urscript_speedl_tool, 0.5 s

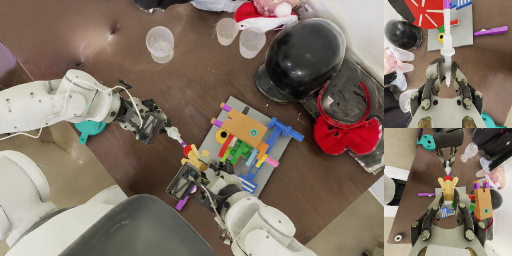R 24 999 93, -43 68 59, 55 -32 77, 22. L -69 1133 209, 77 62 -15, -46 38 -80, 14. Camera 1264, 0 98 17, 100 0 0

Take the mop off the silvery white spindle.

speedl(in_tool([0.001, 0.001, 0.001, -0.01, -0.02, 1.24]), a=5) # right
rq_move(217) # right
speedl(in_tool([0.000, 0.000, 0.000, 0.00, 0.00, 0.00]), a=5) # left
rq_move(255) # left
